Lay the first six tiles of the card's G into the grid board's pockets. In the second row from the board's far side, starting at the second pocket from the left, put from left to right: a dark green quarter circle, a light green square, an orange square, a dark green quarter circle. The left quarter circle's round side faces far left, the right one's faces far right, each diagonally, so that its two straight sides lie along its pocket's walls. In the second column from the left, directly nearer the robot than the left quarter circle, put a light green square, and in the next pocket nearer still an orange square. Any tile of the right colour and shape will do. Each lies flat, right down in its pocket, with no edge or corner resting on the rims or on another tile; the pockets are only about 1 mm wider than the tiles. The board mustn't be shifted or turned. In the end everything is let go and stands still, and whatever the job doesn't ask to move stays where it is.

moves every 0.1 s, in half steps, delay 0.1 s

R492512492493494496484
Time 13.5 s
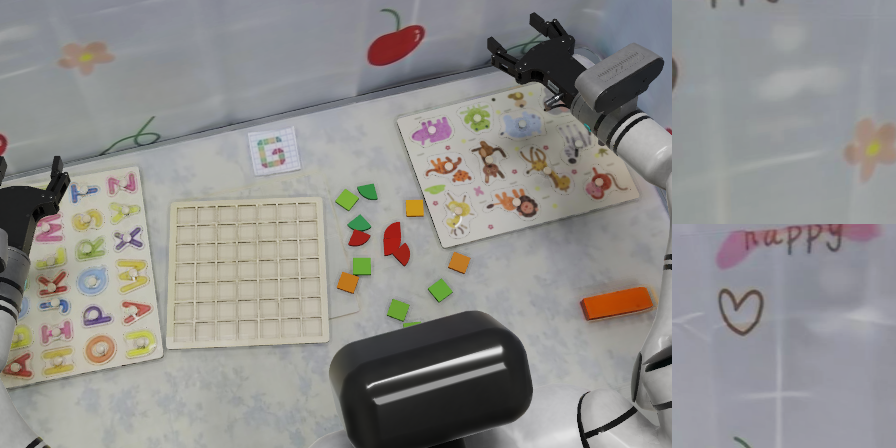C568 R561747418449525582585500553064e593739300 L407749373500527596600501500065e445740259

R484524482486488491484
R477534474481482483488
R472538471478480481500
R470540469476478478500
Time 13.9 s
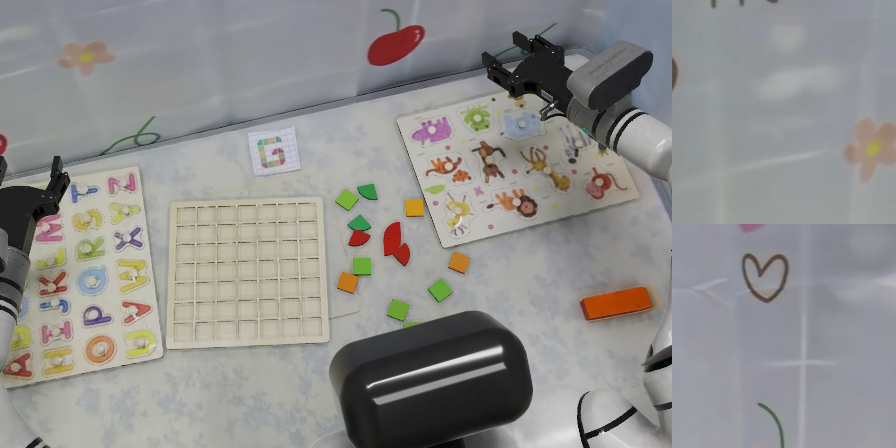C568 R557753413444538574580501560048e597737303 L407749373500527596600501500064e445740259

R472540469479478477500e532472538
R474542470479478477500
R476542470479480477500
R474540470479480475500
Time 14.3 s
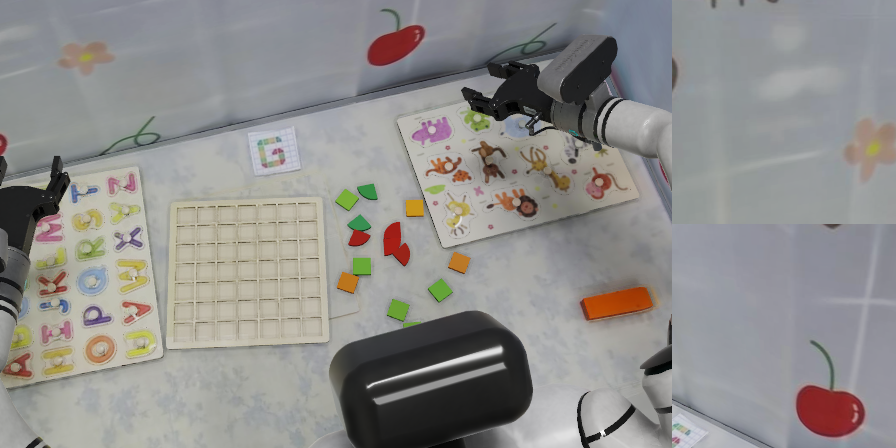C568 R551762407441557557569500572048e602732310 L407749373500527596600501500064e445740259

R472540469481478475500
R472540469481478475500
R472540469481478473500
R472538469483478474500
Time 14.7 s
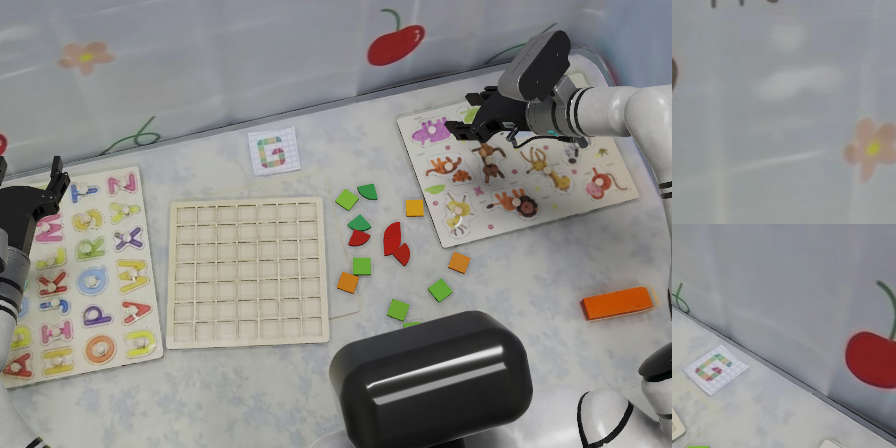C568 R545771399445575538558500582048e601727319 L407749373500527596600501500064e445740259

R472538471485480474500
R472540469486480472500
R470538469486478472500
R470538469488478471500
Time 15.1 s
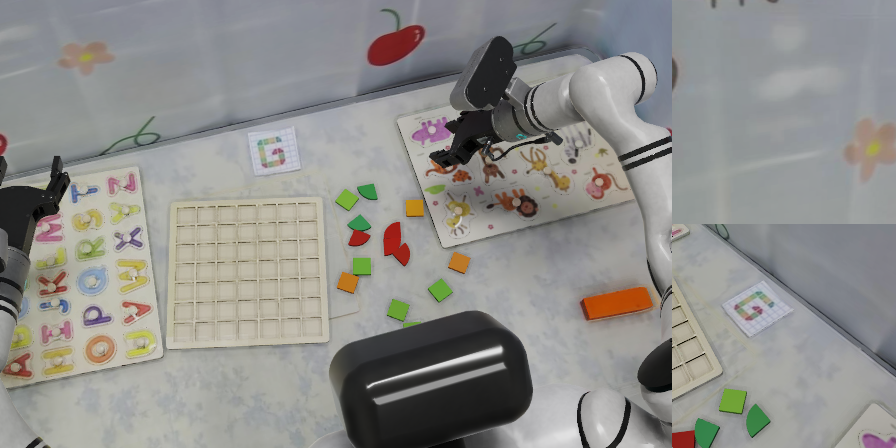C568 R540780393457588522545500589048e595722328 L407749373500527596600501500064e445740259

R470538471488478473500
R478522481493486484500
R481518485496492489500
R484524482496492489500
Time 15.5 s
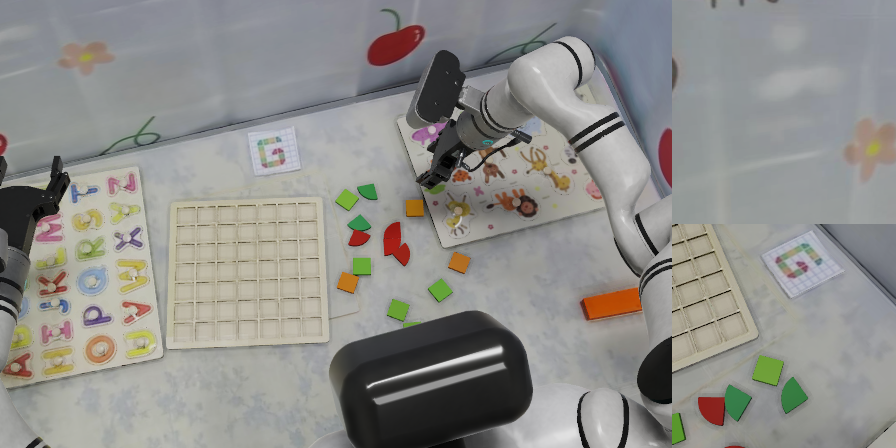C568 R535786388469594511534500594048e587718334 L407749373500527596600501500064e445740259

R480524479496492489500
R483518484498494491500
R490510490497496495500
R492508492
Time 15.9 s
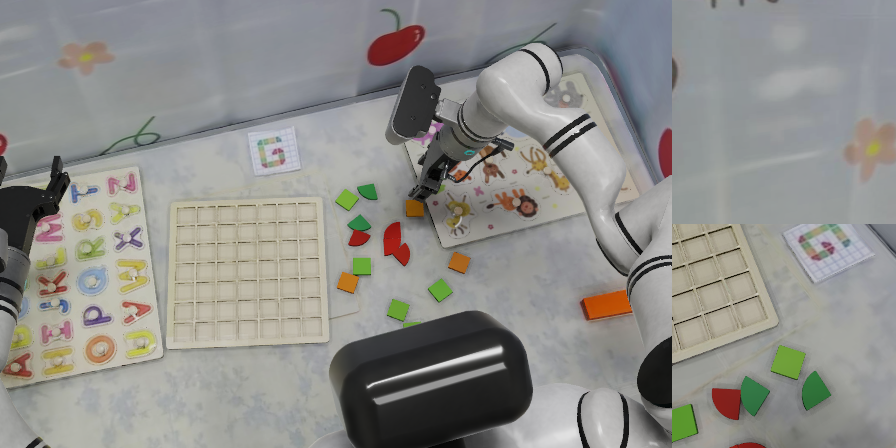C568 R532790385475596508530500595048e582718335 L407749373500527596600501500064e445740259

R492510492
R490512490
R492510492
R492512492
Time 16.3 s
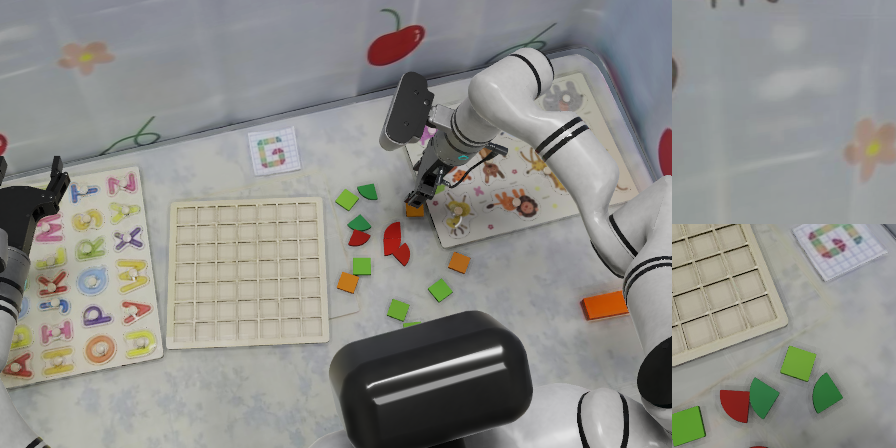C568 R531792383476597507529500596048e581719335 L407749373500527596600501500064e445740259

R492510492
R495506493
R498504498
hold
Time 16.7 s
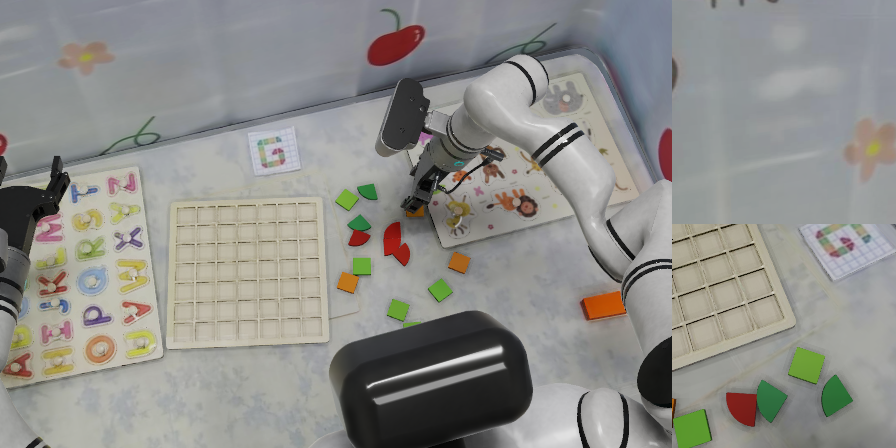C568 R530793382475597508529500596048e580719334 L407749373500527596600501500064e445740259

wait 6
R491504502500500500492
R480506506500500500492
R461510510502500500495
R454512514
